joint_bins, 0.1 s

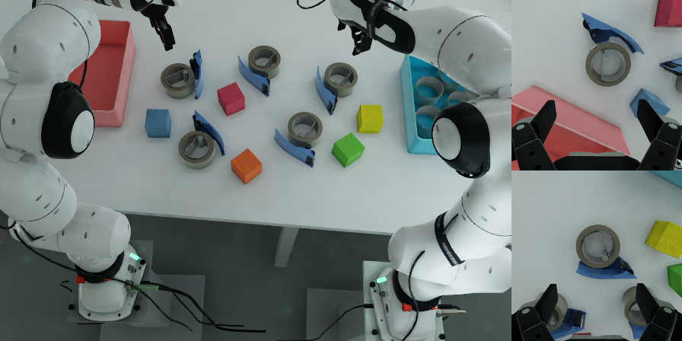R joints -9 13 30 -99 -7 111 87, 590 -198 204, 0 0 -100, -90 -44 0, 88. L joints -10 0 -5 -113 1 115 46, 557 307 204, 0 0 -100, -84 -55 -1, 88. Camera -246 -4 1195, 40 2 -92, 8 -100 1

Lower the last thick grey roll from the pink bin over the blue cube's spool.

done
